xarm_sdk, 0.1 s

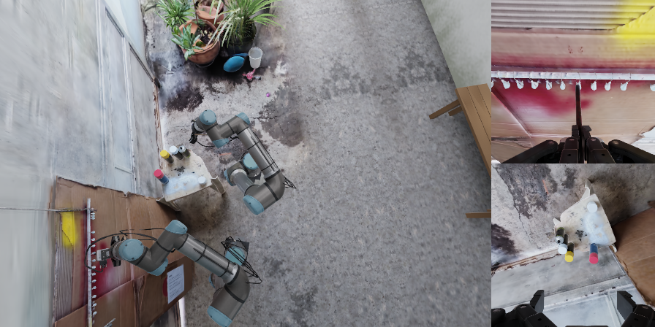R 379 -363 866, 46 4 -89, -2 100 3, 87. L 553 322 1063, 60 22 -77, 34 -94 0, 7. Camera -24 74 2235, 4 -22 -97, -98 -18 0
right.set_servo_cartesian([379.0, -362.7, 865.6, 177.8, 27.2, -179.8])
right.set_gripper_position(848)
left.set_servo_cartesian([553.4, 322.1, 1063.2, 179.7, -40.0, 20.2])
left.set_gripper_position(72)

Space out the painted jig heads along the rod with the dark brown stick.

left.set_servo_cartesian([568.5, 293.9, 1061.6, 179.7, -40.0, 20.3])
left.set_gripper_position(4)
